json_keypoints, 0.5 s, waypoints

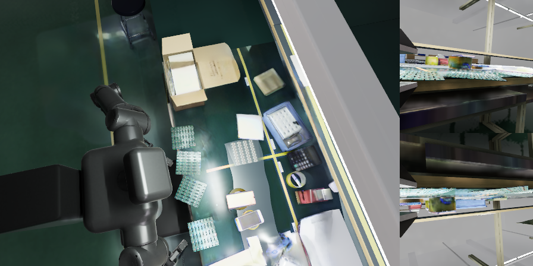R 80 -277 22, 84 55 -2, 5 -3 100, 32. L 82 138 23, 78 -63 -4, -7 -3 -100, 37. Camera 197 -114 1213, 7 31 -95, 98 -22 0
{"right": {"points": [-20.8, -343.0, 24.9, 78.3, -276.4, -3.8, 80.9, -278.1, 47.8]}, "left": {"points": [-11.3, 213.7, 27.8, 79.7, 137.2, -5.0, 83.9, 139.0, 51.7]}}

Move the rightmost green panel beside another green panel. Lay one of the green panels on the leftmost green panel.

{"right": {"points": [-19.8, -344.4, 3.5, 79.0, -276.2, -22.4, 79.2, -276.6, 29.5]}, "left": {"points": [-9.4, 214.5, 4.0, 81.7, 136.7, -24.6, 82.2, 136.8, 31.2]}}
